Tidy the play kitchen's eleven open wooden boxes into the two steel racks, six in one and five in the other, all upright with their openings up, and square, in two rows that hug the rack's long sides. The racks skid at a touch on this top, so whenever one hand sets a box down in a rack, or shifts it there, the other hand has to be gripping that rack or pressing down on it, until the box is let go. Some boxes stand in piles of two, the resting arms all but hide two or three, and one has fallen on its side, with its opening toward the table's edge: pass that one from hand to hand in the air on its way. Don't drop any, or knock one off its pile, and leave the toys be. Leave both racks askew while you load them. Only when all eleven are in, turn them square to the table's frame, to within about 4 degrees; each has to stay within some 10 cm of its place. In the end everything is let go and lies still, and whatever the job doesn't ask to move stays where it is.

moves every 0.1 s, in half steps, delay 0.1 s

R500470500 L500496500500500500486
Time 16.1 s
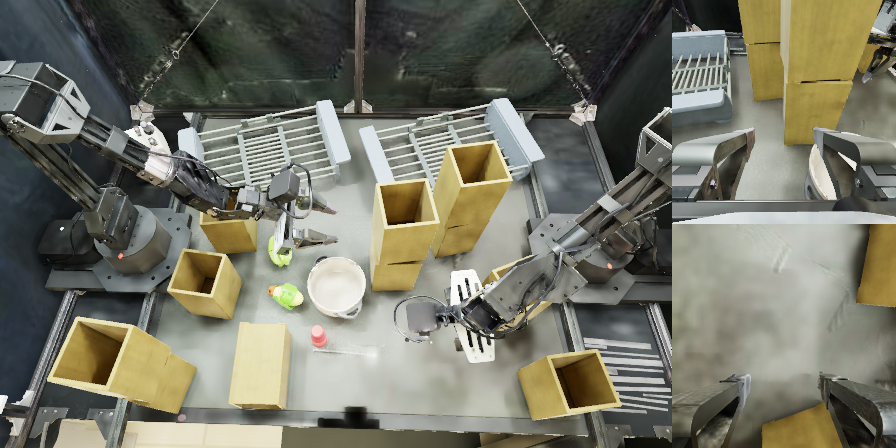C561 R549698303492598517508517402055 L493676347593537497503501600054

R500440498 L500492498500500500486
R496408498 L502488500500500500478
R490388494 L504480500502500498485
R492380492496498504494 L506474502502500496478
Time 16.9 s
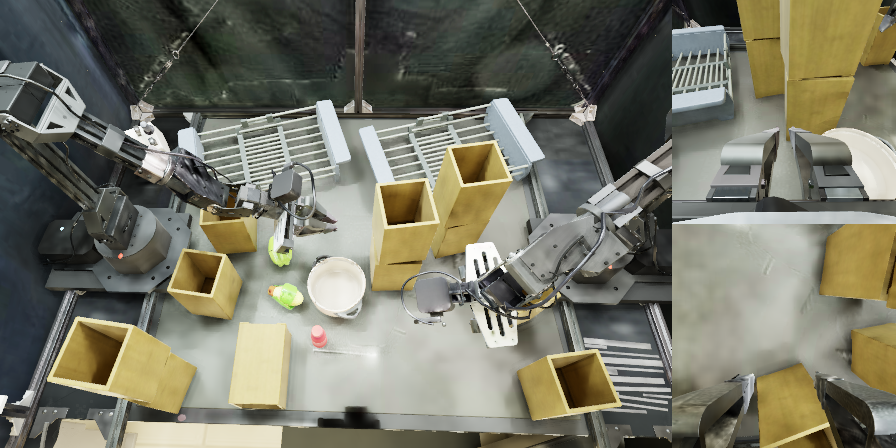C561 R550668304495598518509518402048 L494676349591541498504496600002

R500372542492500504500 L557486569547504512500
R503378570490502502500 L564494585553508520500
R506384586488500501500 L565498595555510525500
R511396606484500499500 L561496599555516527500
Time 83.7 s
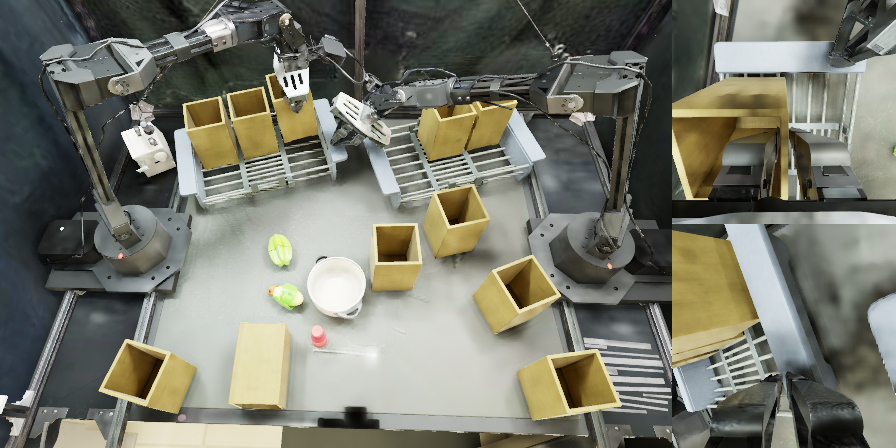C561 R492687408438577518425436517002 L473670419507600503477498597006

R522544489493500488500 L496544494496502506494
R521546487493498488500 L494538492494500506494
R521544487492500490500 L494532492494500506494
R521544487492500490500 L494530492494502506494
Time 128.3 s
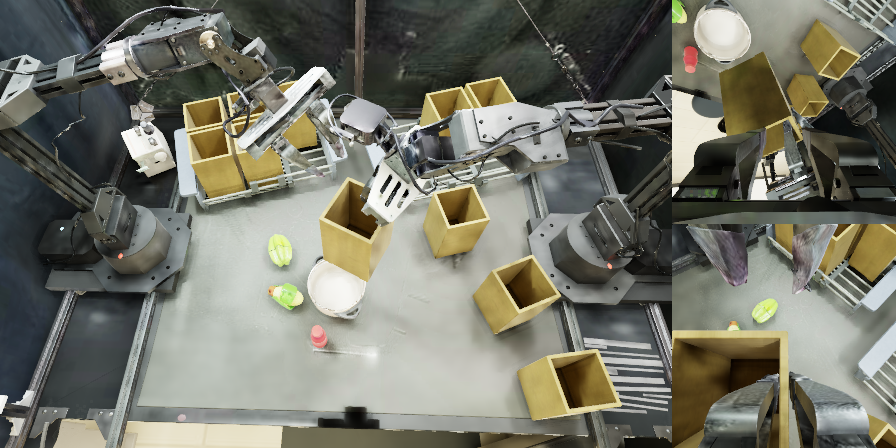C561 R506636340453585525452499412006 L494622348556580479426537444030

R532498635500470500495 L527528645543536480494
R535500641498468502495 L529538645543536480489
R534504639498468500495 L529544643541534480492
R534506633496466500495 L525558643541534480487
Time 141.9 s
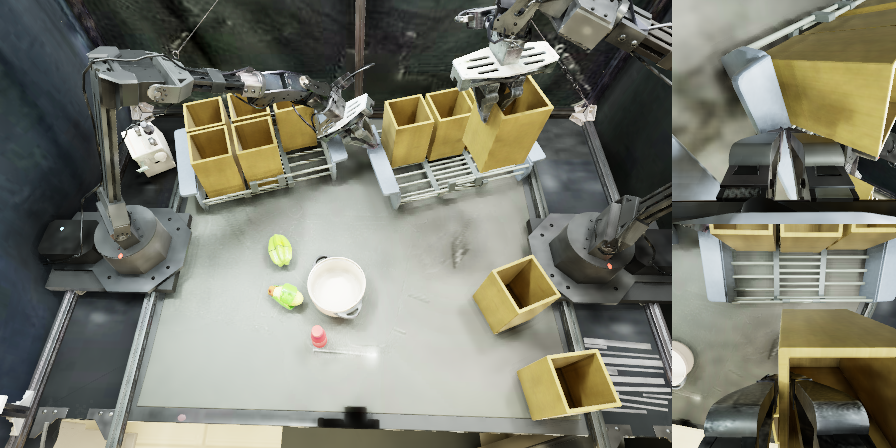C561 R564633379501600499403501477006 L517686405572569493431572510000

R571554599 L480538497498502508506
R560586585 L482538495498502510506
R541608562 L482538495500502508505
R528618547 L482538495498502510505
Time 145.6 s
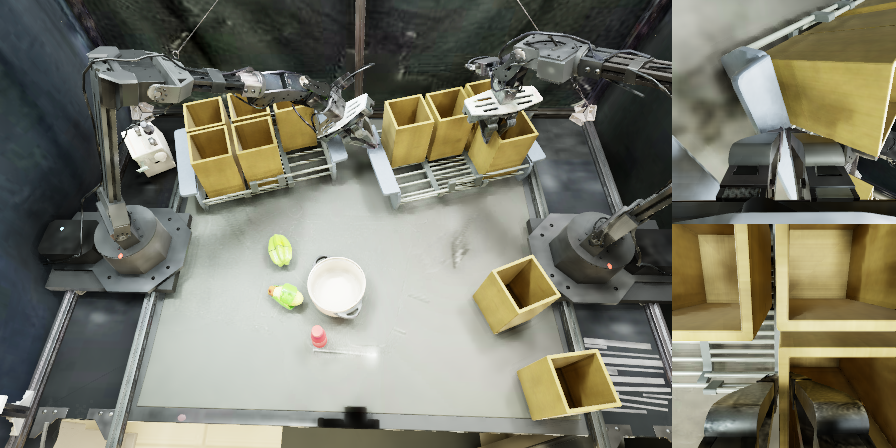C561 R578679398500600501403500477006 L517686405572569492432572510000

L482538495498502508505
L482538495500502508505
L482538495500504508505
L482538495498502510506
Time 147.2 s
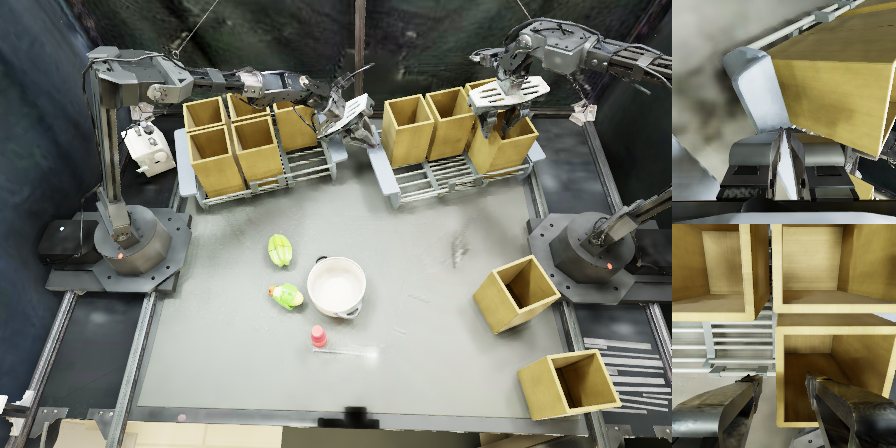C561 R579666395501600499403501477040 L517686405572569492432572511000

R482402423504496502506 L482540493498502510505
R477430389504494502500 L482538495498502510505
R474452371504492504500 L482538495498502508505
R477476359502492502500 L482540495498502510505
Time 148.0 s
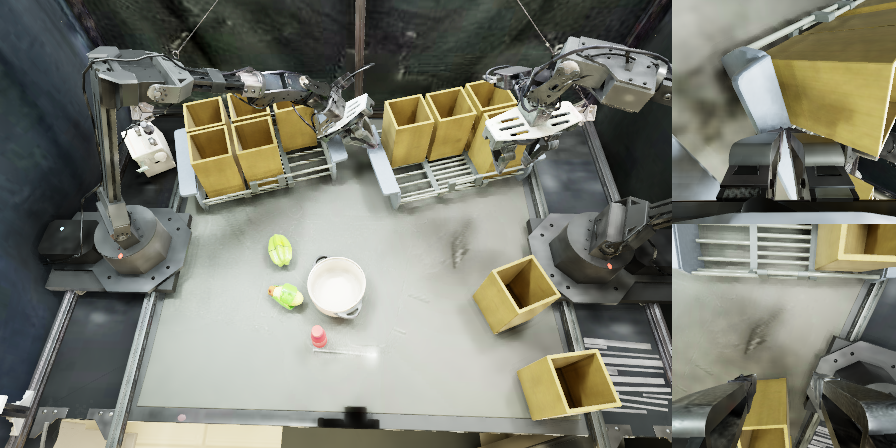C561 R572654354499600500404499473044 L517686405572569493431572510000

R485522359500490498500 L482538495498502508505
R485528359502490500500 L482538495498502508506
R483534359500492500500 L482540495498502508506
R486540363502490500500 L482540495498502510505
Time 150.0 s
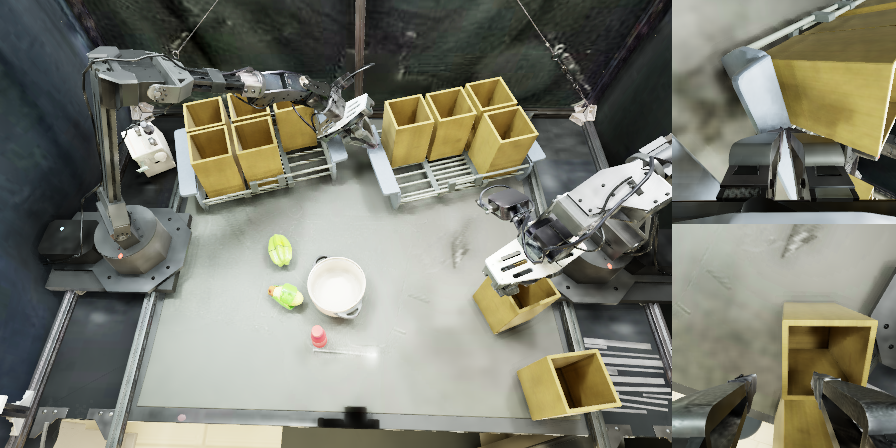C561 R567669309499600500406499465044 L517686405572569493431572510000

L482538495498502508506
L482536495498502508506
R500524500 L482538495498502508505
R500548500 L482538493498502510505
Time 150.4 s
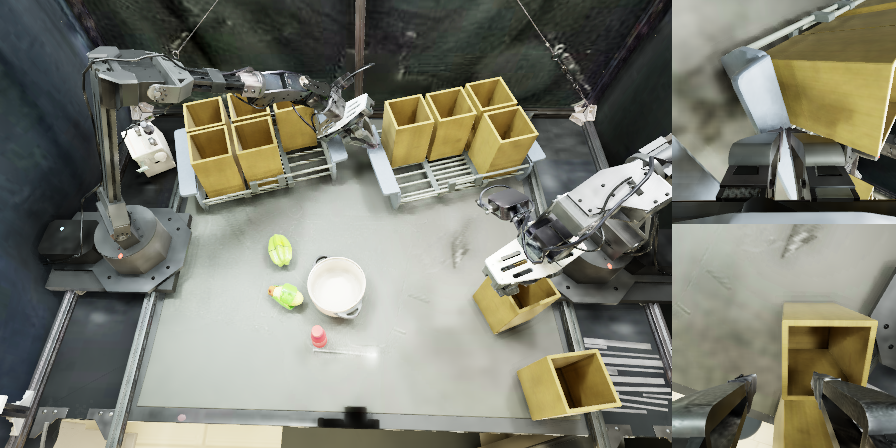C561 R567671309500600500406500465044 L517686405572569493432572510000

R498560498498500500489 L482538495498502510505
R498564500500498500489 L482538495498502510505
R498558500500498502485 L482540495500502508505
R498552500500500502490 L482540495500502508506
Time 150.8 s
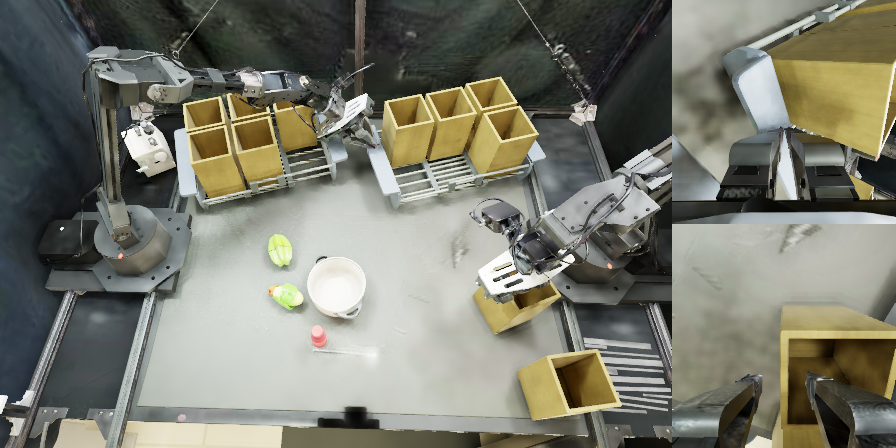C561 R567681309500600500406500465030 L517686405572569493431572510000

R498532500498500500495 L482538495498504508506
R498514500 L482538495498502510505
L480540495498502510505
L482538495498502510505
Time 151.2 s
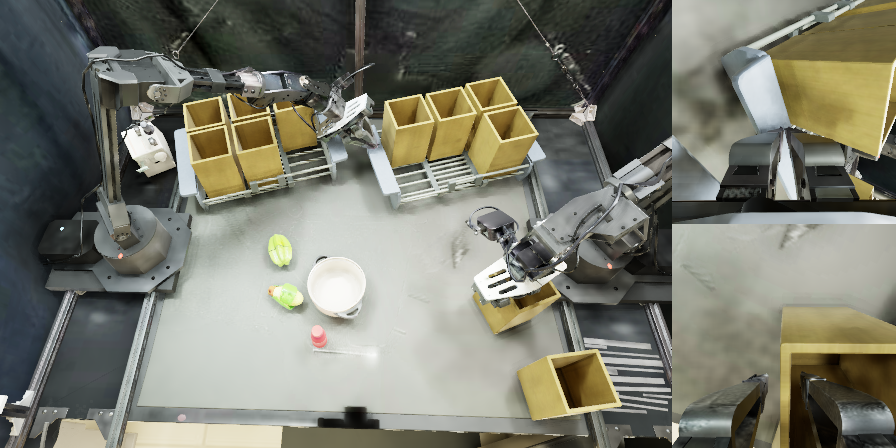C561 R567685309500600500406500465025 L517686405572569493432572511000

R498500502500500502476 L482538495498502510505
R498500502500500502475 L482538495498502508505
R500500502500500500489 L480538495498502508506
R500498500500500500495 L480542495498502510506
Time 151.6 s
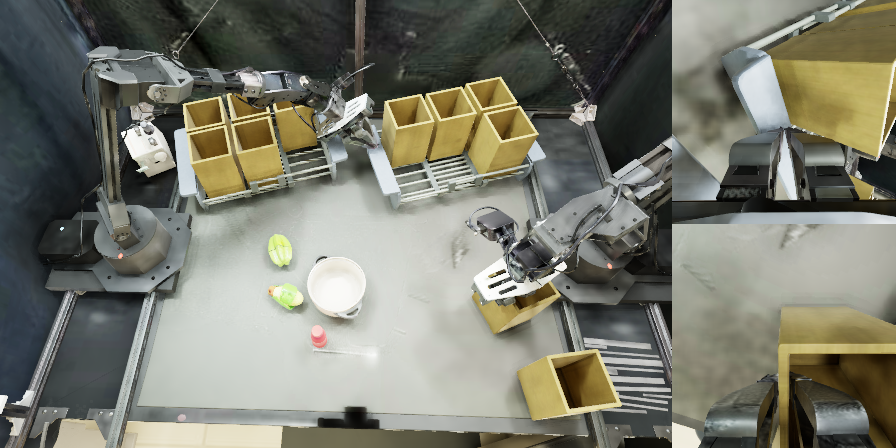C561 R567685309499600500406500465006 L517686405572569493432572511000

R500500502500500500495 L482538495498502510505
R500500502500500500495 L482538495498502510505
R498466502 L482538495498504508506
R498432500 L482540493498502508505
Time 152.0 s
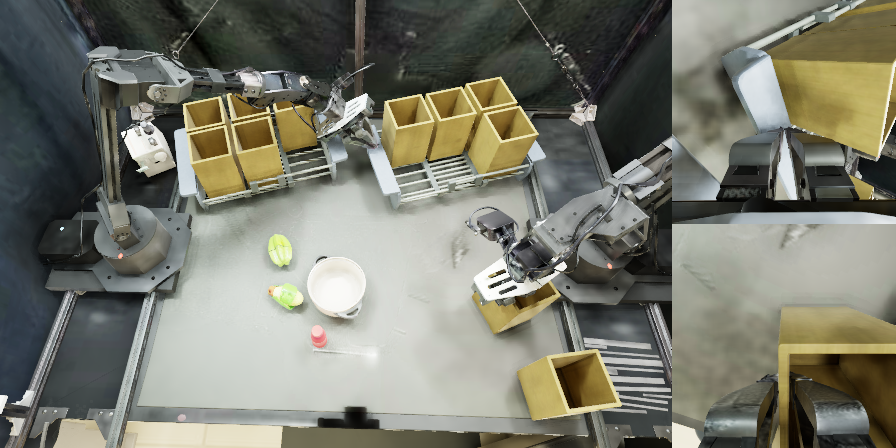C561 R568684309500600500406501465006 L517686405572569493431572511000

R494388502 L482540495498502508505
R490360502 L482538495498502508505
R487350523 L480540495498502510506
R486350539498502504495 L480540495498502510506
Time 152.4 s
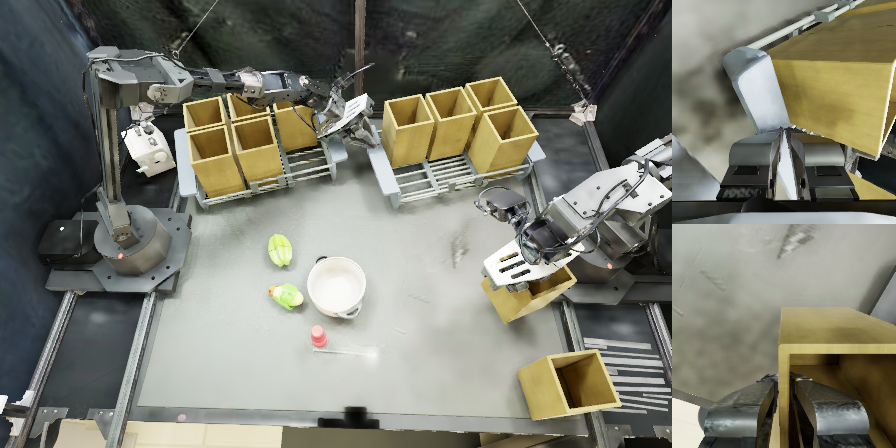C561 R567661312501600501407501464006 L517686405572569493432572511000

R479368571498506504495 L480540495498502510505
R475388597498508504495 L482540495498502510505
R468410622498510504495 L482538495498502510506
R468426630498510504495 L482538493498502510505
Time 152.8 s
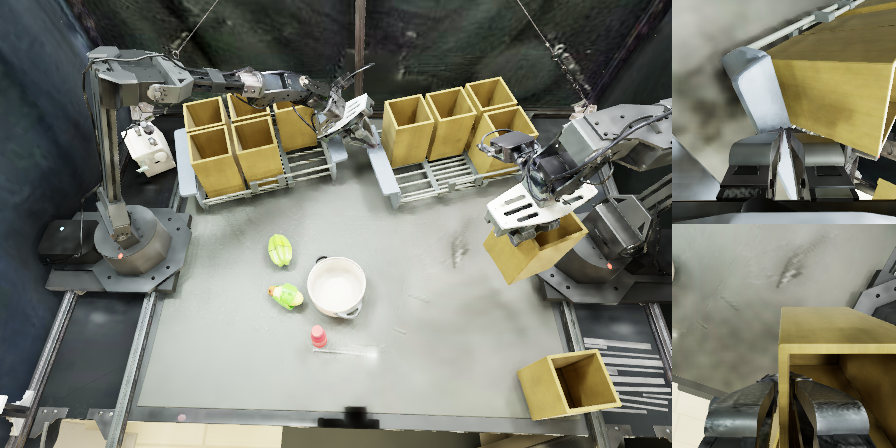C561 R564645327500600500406500466006 L517686405572569493431572511000

R466442636500510502495 L482538495498502508505
R464452638500510502495 L482538495498502508505
R465464642500510502495 L482540495498502510505
R463472644500510504495 L482540495498502510506
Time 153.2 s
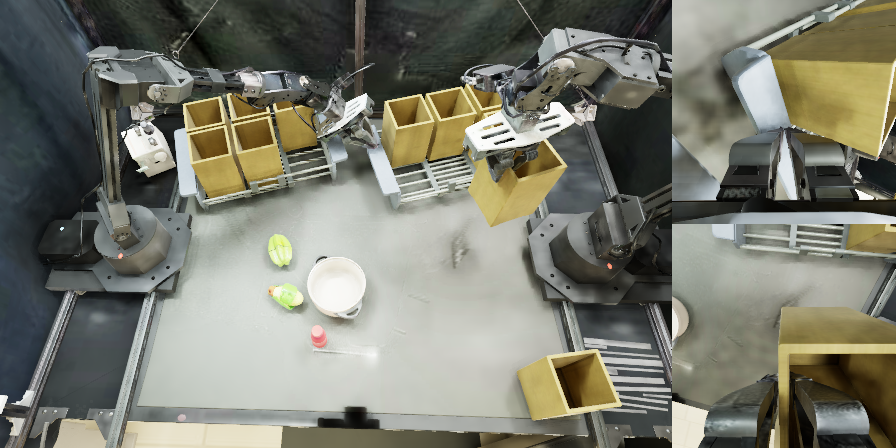C561 R558638351501600500404501471006 L517686405572569493431572510000

R463484646502510504495 L480540493498502510506
R463494644502508504495 L482538495498502508505
R470526632502508504495 L482538495498502508505
R474554623502508504495 L482538493498504508506
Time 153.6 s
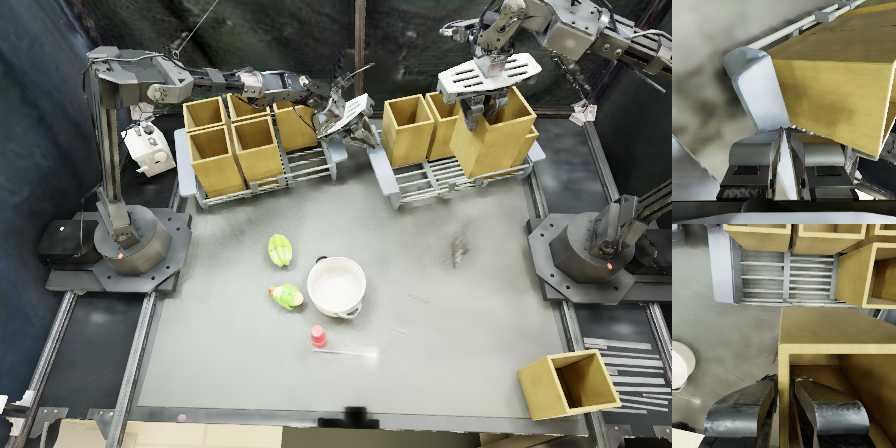C561 R553640376501600499403501475006 L517686405572569493431572510000

R484586593502504504495 L482540495498502510505
R493604568 L482538495498502510505
R500598540 L482538495498502510505
R503582524 L482540495498502510505
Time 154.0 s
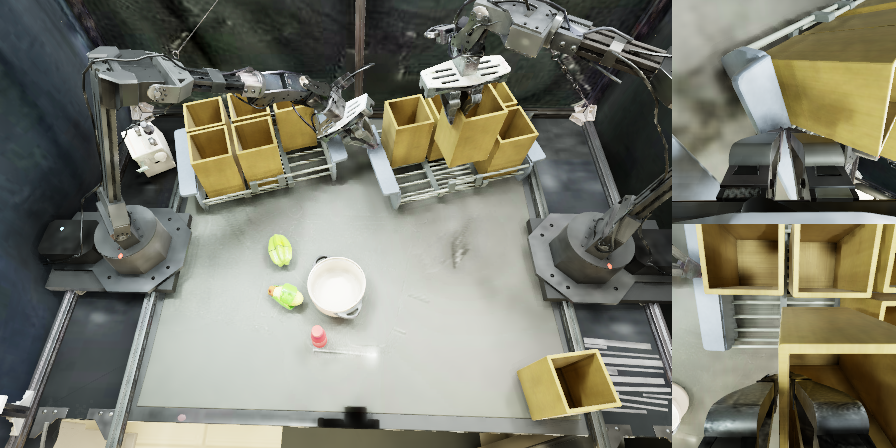C561 R552657390500600500403500477006 L517686405572569493431572511000

R500542510 L482540495498502508506
R500514504 L482538495498502508506
R496498502 L482540495498502508505
R498496502 L482538495498502508505
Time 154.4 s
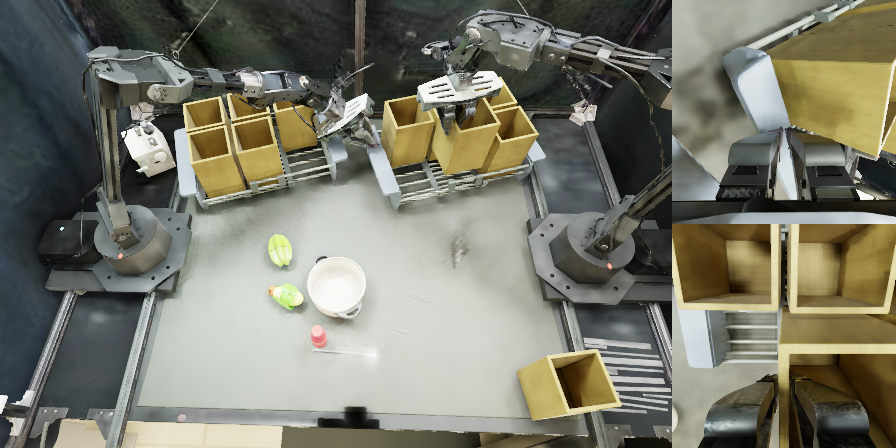C561 R552663391500600500403500477006 L517686405572569493432572511001

R498494502 L482538495498502510505
R498494502 L482540493498502510505
R498494500 L482538495498502510505
R498494502 L482538495498502508505
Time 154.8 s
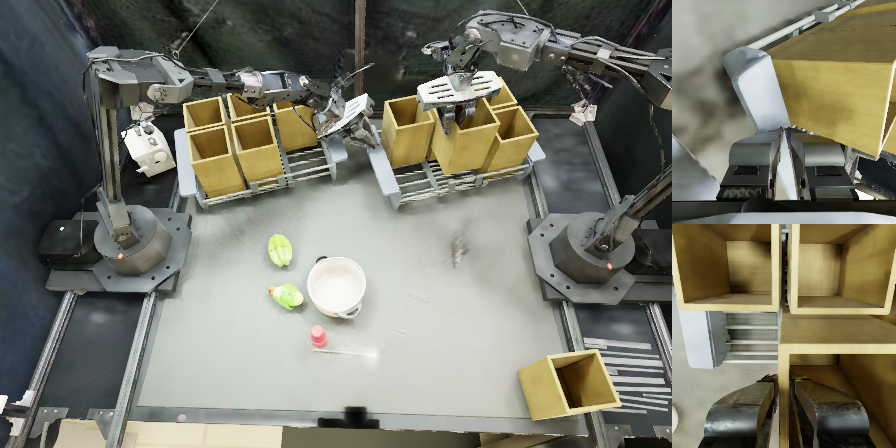C561 R552663391500600500403500477006 L517686405572569493431572510000

R498494502 L482540495498502510505
L482538493498504508506
R498494502 L482538495498502508505
R498496500 L482540495498502510505
R498496500 L482538495498502510505
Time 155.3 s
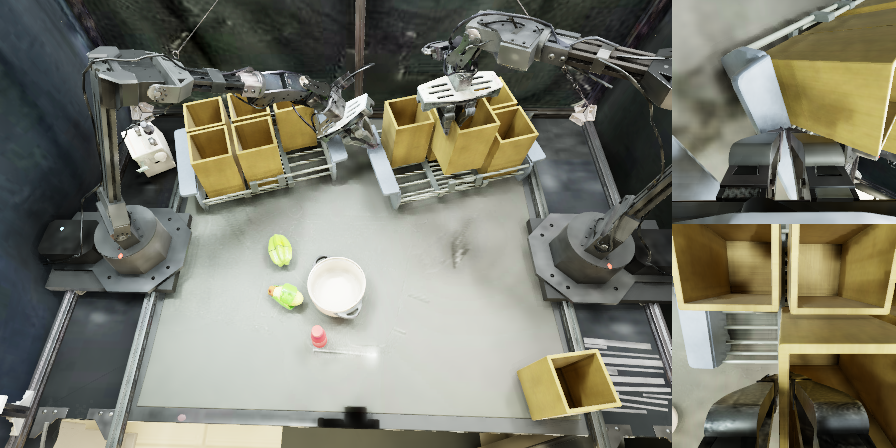C561 R552663391500600500403500477006 L517686405572569493432572511000

R498496500 L482538495498502508505
R498496500 L482538495498502508506
L480540495498502510506
L482538495498502510505
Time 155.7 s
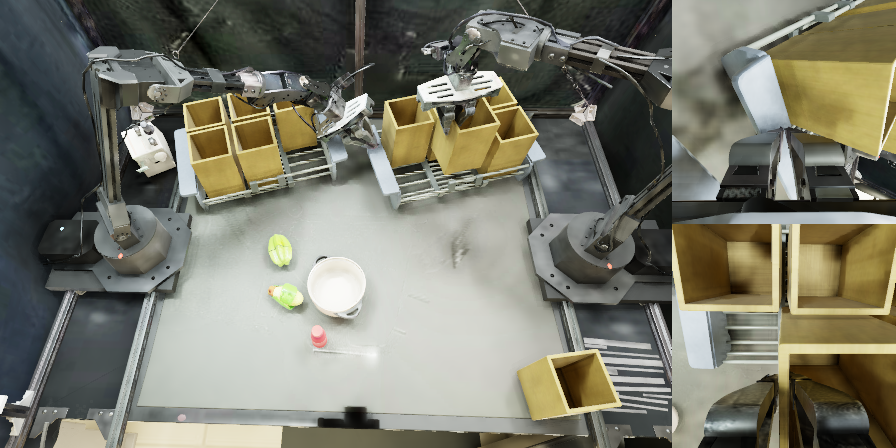C561 R552663391500600500403500477006 L517686405572569493431572510000

L482538495498502508505
L482540495498502510505
L480540495498502510505
L482538495498502508506
L482540495498502508506
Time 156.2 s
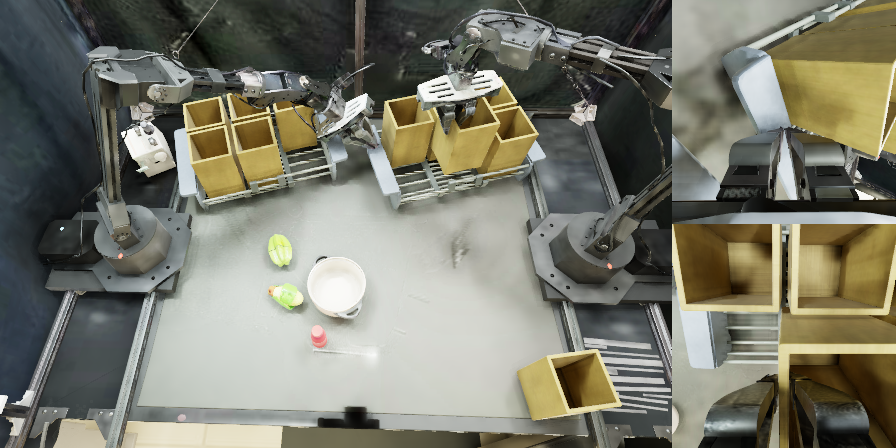C561 R552663391500600500403500477006 L517686405572569493431572510000

R506502502 L482538493498502508505
R508504502 L482540495498502510505
R508518502 L480540495498502510505
R510534500 L480540495498502510505
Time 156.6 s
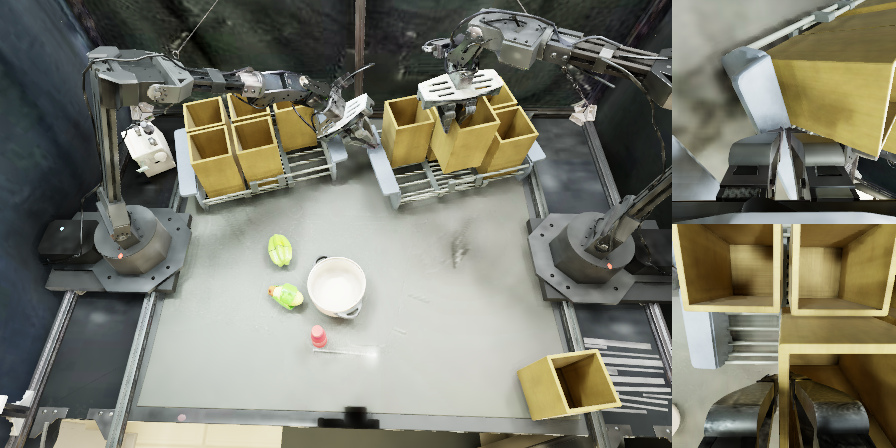C561 R552663392498600501403499477006 L517686405572569493432572510000

R510544500 L482538495498502510505
R510548498 L482538493498502510505
R512552497 L482540495498502510505
R516558497496502496495 L482538497498502508506
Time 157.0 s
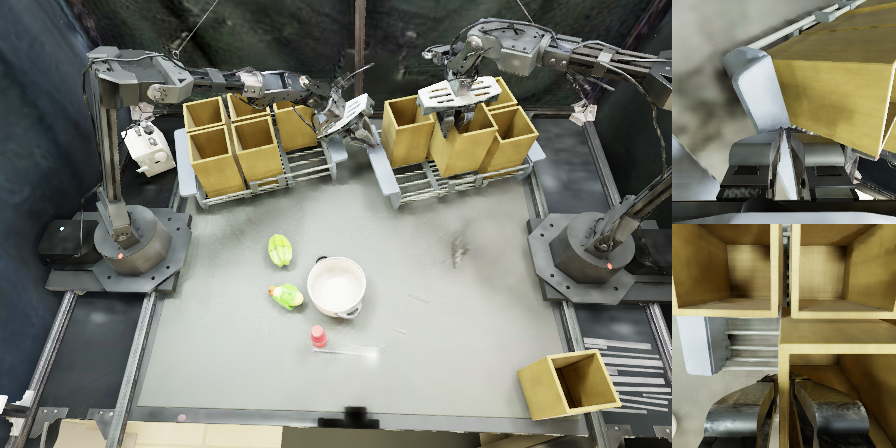C561 R552669392497600502403498477006 L517686405572569493431572510000

R518558497496502494495 L482538495498502508506
R518558495496500494495 L482536495500504508505
R514554495496500494495 L482538495500504508505
R510550494496500494495 L482538495498502508505
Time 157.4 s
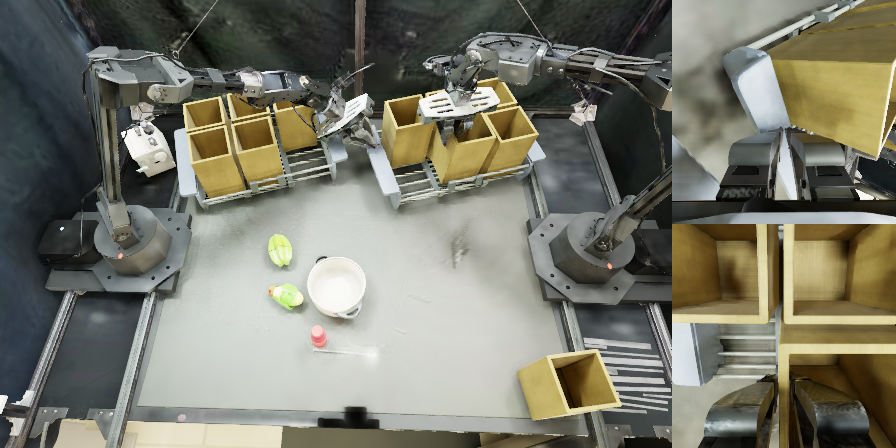C561 R553674392497600502403498478006 L517686405572569493432572511000

R510536496496500494495 L480540495498502510505
R510528494496500494495 L480540495498502510505
R510522496494500494495 L482538495498502510505
R510520496496500494495 L482540495496502510505
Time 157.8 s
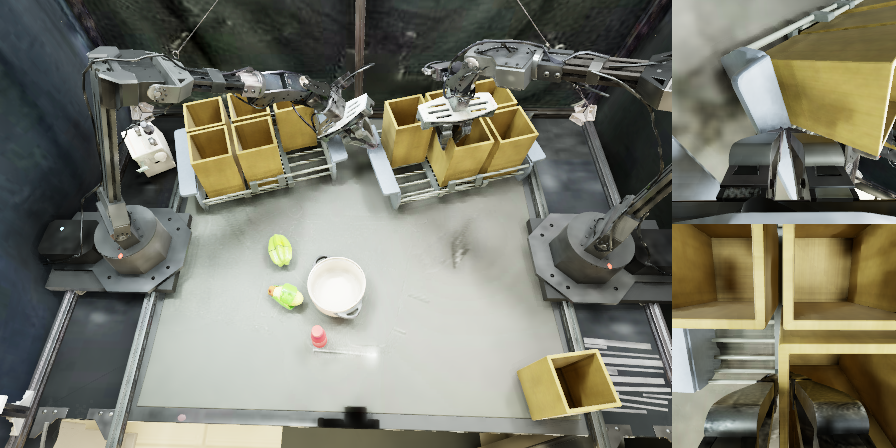C561 R553676392497600502403498478006 L517686405572569493431572511000

R510520494496500494495 L482538495498502508505
R510518496496500494495 L482536495498502508506
R508516494 L482538495498502508506
R506510498 L482540495498502510505
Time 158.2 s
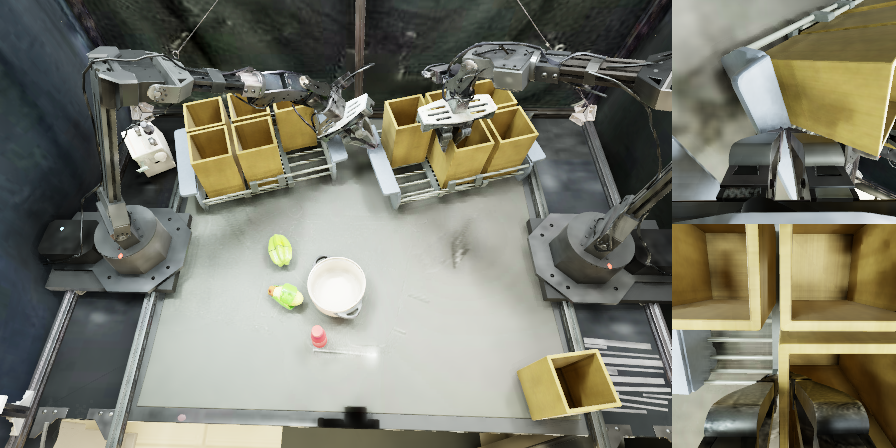C561 R554678392499600501403499478006 L517686405572569493432572511000

R504506498 L482540495498502510505
R502502498 L482538495498502508505
L482538495498502508505
L482538495498502508505
L482538495498502510506
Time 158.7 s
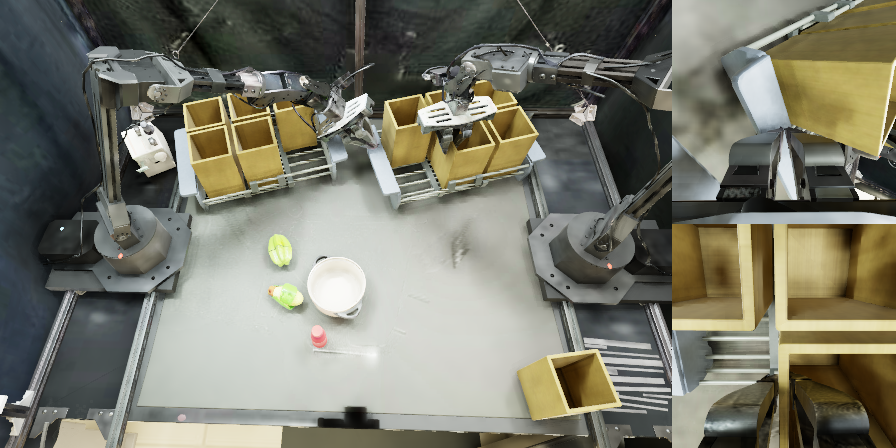C561 R554679392500600500403500478006 L517686405572569493432572511000

R500500500500500502519 L482538495498502510506
R500500500500500500519 L482538495498502508505
R498500502500500502514 L482538493498502508505
R500500500 L482540495498502510506
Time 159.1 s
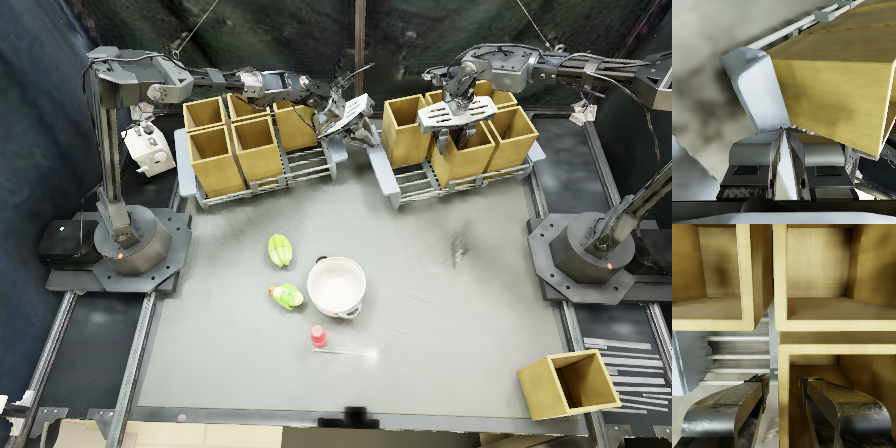C561 R554679392500600500403500478024 L517686405572569493432572511000

L482538493498502510506
L482538495498502508505
L482540495498502508505
R502472500500500500507 L482538495498502508506
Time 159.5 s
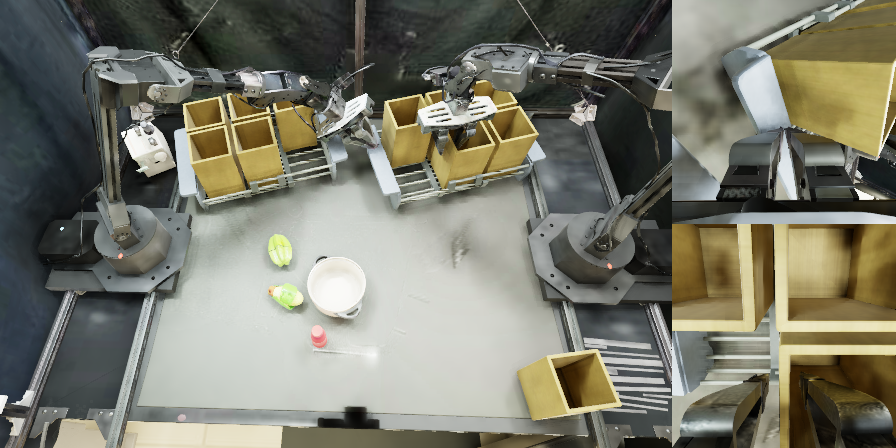C561 R555679391500600500403500478025 L517686405572569492432572511000

R502440500500500500507 L480538495498502510506
R500404492502500502513 L480540495498502510505
R501382482502500502510 L482538495498502510505
R505390442502502502509 L482538497498502508505
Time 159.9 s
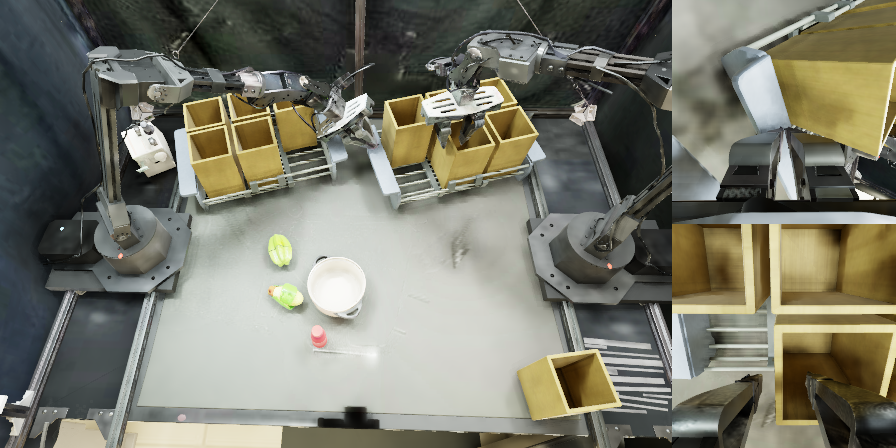C561 R556667390501600499402501478039 L517686405572569493431572511000

R510406405502502504505 L482538495498502508505
R512436371504500504500 L482536495498502508506
R521462357502502502500 L482538495498502510506
R527482351 L482540493498502510505
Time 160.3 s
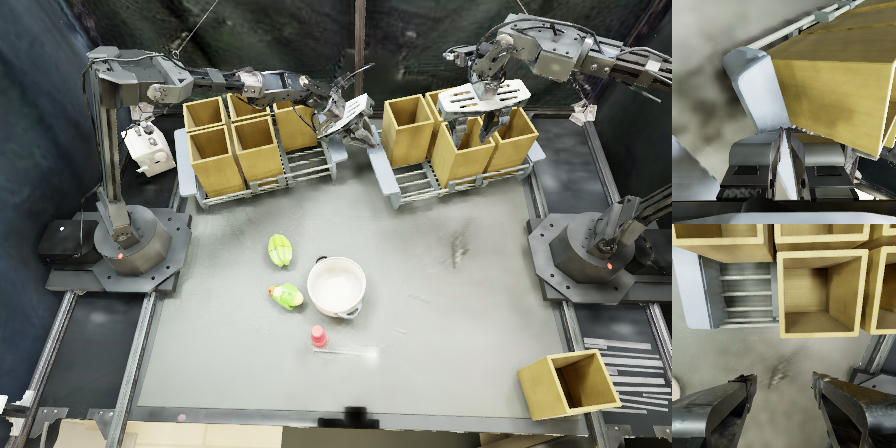C561 R560654368499600500402499481044 L517686405572569492432572510000

R531490350500502500500 L482538495498502510505
R529498348 L482540495498502510505
R529502350500500498500 L482538495498502508505
R531508350 L482538495498502508506
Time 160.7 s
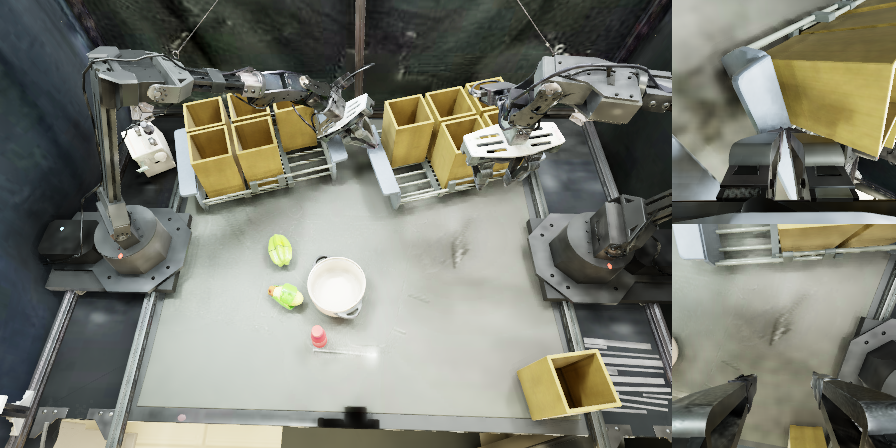C561 R565653341498600500401498484044 L517686405572569493431572510000

R533510350500500498500 L482540495498502508506
R533514350500500498500 L480540495498502510505
R531518350502500496500 L482538495498502510505
R531522352 L482538495498502510505
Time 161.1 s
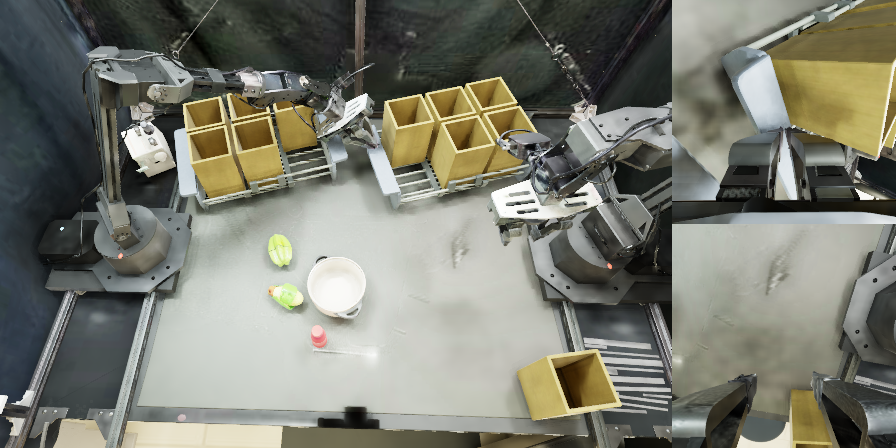C561 R569654318498600499401497487044 L517686405572569493431572510000

R531526352502500496500 L482540495498502510505
R529528352 L482538497498502508505
R527526351502500500500 L482538495498502508506
R527528351500500500500 L480540497498502508506
